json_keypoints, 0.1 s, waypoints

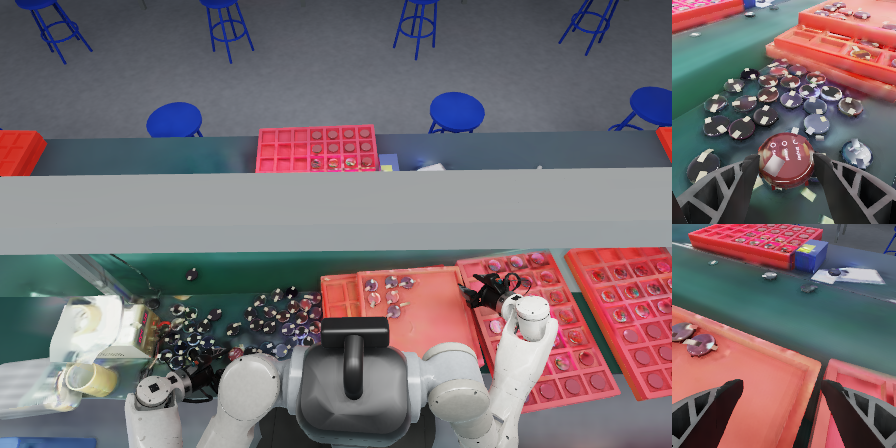R 346 -368 168, 70 41 -59, 50 -87 -1, 60. L 143 348 116, 54 -61 -58, -75 -66 0, 39. Camera -170 23 1340, 53 1 -85, -1 -100 -2
{"right": {"points": [262.9, -417.5, 238.9, 326.6, -333.7, 168.8, 366.4, -403.0, 167.6]}, "left": {"points": [77.7, 421.6, 185.6, 120.8, 328.8, 116.4, 164.6, 367.9, 116.2]}}

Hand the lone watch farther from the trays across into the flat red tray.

{"right": {"points": [266.4, -352.0, 244.1, 302.4, -252.5, 175.0, 361.2, -306.1, 174.1]}, "left": {"points": [147.8, 351.9, 207.5, 176.8, 255.2, 138.9, 215.7, 277.1, 138.9]}}
